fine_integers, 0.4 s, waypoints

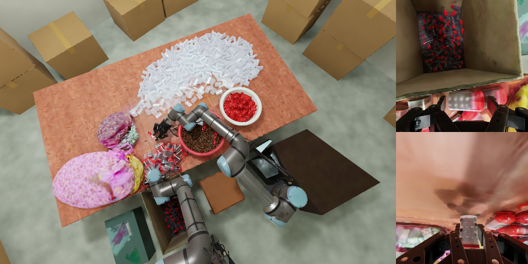R 899 101 33, 3 82 -57, -100 3 -1, 36. L 651 295 24, 8 19 -98, 37 91 21, 78. Camera 419 96 1349, 22 -19 -96, -66 -75 0
89917,10067,3335,-16179,16531,8274,3648,65107,29478,2359,5939,30281,3180,7755

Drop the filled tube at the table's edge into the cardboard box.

89917,10057,3336,-16189,16517,8267,1154,65052,29524,2153,5944,30290,3182,4957
